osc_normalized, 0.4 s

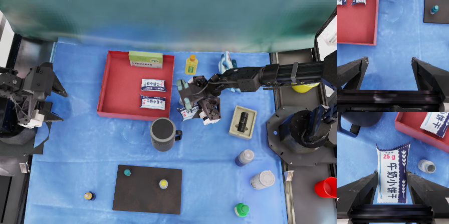R 65 -107 72, -12 39 -91, 94 34 2, 39. L 1 261 236, 1 -53 -85, -100 1 -2, 64. Camera -272 -29 942, 35 0 -94, 3 -100 1

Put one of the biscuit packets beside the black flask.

[0.008, -0.022, -0.167, -0.017, -0.008, -0.005, 0.10, 0.000, 0.000, 0.000, 0.000, 0.000, 0.000, -0.88]
